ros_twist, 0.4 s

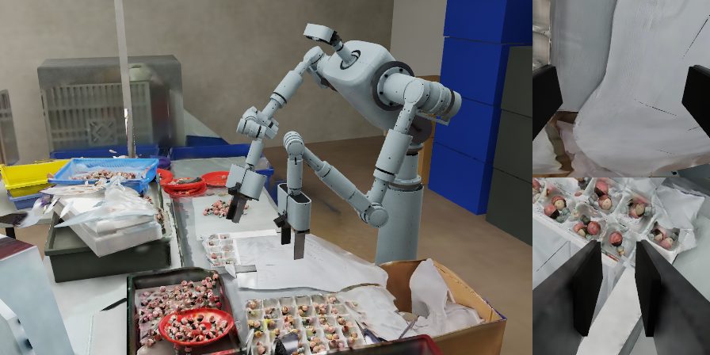R 543 92 109, 40 16 -90, 36 -93 0, 23. L 456 407 134, 1 -1 -100, 1 -100 1, 88. Camera 999 1680 857, -32 -88 -34, -94 34 0

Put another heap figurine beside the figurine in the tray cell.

right_twist: {linear: {x: 0.057, y: -0.285, z: -0.072}, angular: {x: -0.23, y: 0.39, z: -0.07}}
right_gripper: {position: 0.023}
left_twist: {linear: {x: 0.000, y: 0.000, z: 0.000}, angular: {x: 0.00, y: 0.00, z: 0.00}}
left_gripper: {position: 0.088}
